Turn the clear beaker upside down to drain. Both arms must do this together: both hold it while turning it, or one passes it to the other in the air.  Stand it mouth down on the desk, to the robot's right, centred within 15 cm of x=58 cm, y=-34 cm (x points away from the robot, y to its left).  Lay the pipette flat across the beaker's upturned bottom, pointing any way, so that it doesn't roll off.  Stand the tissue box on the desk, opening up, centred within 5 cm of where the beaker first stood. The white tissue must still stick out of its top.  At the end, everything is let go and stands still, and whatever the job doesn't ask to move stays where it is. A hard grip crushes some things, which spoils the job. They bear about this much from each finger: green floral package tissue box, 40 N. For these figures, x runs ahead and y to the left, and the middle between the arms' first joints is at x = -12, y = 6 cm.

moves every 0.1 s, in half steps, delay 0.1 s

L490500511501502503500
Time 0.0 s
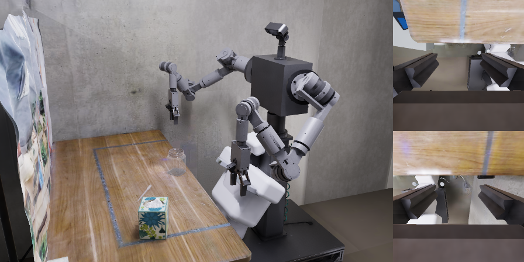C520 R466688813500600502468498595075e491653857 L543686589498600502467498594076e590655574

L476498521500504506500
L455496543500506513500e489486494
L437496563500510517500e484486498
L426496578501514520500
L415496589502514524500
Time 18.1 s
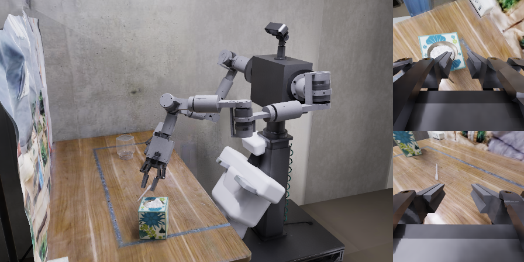C520 R438702713458557429414499551050e529678820 L450680586468585457406479528028e545597592

R529506377505496498500
R525510383505496498500
R521512387505498498500
R512518413
R507524432502498501500
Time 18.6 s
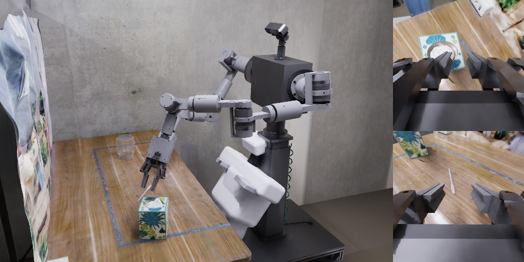C520 R443705685461561431413500549050e527672799 L450680586468585457406479528028e545597592

R498520463
R495518485e478494501
R498510493e483498507
hold
hold
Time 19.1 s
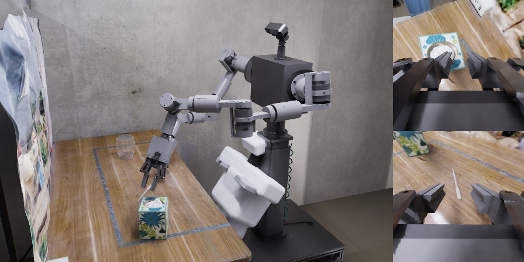C520 R444710676462562431412499548050e524669795 L450680586468585457406479528028e545597592

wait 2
R497506497500500500495 L496506499
R494514492500500500495 L493512495
R493526485500500500495 L490526492
R488536479500500500489 L485534488
R488538479500500500489e477486492 L486536486
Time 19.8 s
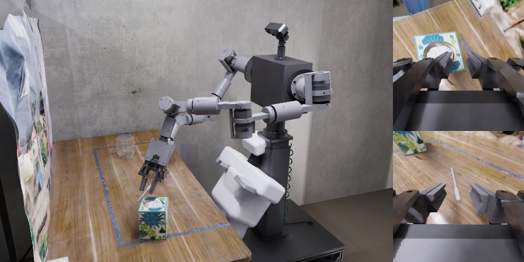C520 R442713674461562431413499549045e523668794 L449683585468585457406479528028e545598594

R488534479500500500491e476484491 L486534486500502500500
R488526485 L490530488
R491518488 L493524491
R495516490 L493520491
R497514490 L493520491
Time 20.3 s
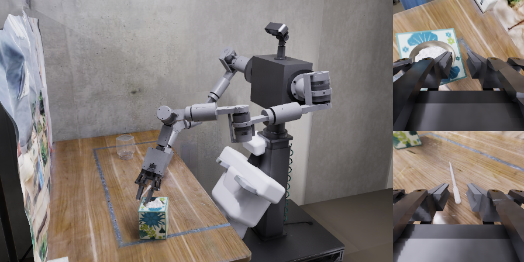C520 R440722669461562431413499549033e519665791 L445691581468585458407479529028e544603598

R498510493 L496516494
R499506496 L497510497
R499502497500498500495 L499504497500500500495
R500500500500498500495e490498505 L502502501500500500495
R500500500500500500489 L502500501500500500495
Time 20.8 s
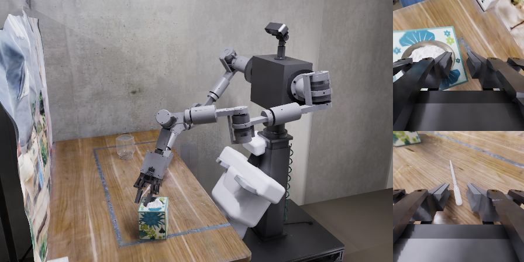C520 R440724668462562431412499548031e518664790 L444694580468585458407479529026e543605599

R500500500500500500489 L503500499500500500491
R500500500500500500489 L501500498500500500495
R500500500500500500490 L500500500500500500489
R500500500500500500492 L500500500500500500491
R500500500500500500495 L500500500500500500491
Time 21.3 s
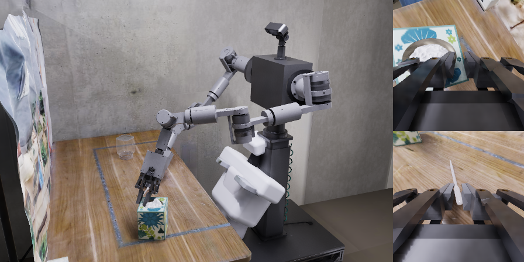C520 R439724668462562431412499548014e517664790 L444694580468585458407479529017e544605599

L500500500500500500495
L500500500500500500495
L500500500500500500495
R500500500500500500495 L500500500500500500505
R500500500500500500495
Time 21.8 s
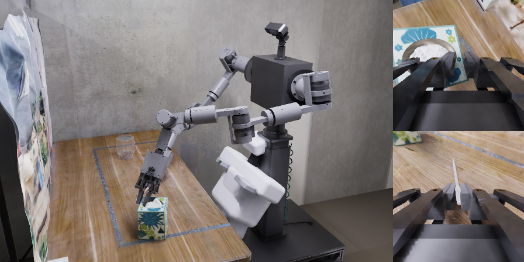C520 R439724668462562431412499548008e517664790 L444694580468585458407479529016e544605599

R500500500500500500495
R500500500500500500495
R500500500500500500495
R500500500500500500505
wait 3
R501492503 L500494500
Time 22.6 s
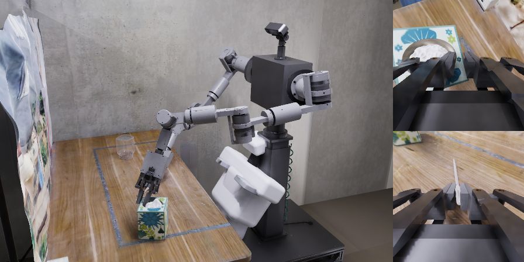C520 R440724668462562431412499548008e517664791 L444694580468585458407479529016e544605599

R504482506 L500490500
R504466518 L501480509
R503452529500502500500 L505470517
R492444552500506500500 L507468539
R485440573500508500500 L510468556500502500500
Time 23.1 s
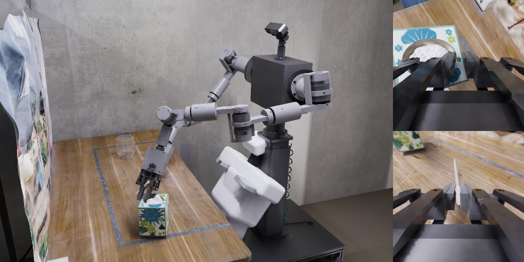C520 R440714672461561431413500549008e518666795 L445690583468585458407479529016e544603598

R474442591502512501500 L515474577500512500500
R468442601502514501500 L519480596500520500500
R466444607500514500500e485516565 L521488607500532500500
R464442608499514502500e480512567 L522492612500542500500
R463446610502512501500 L524496617500548500500e507480479
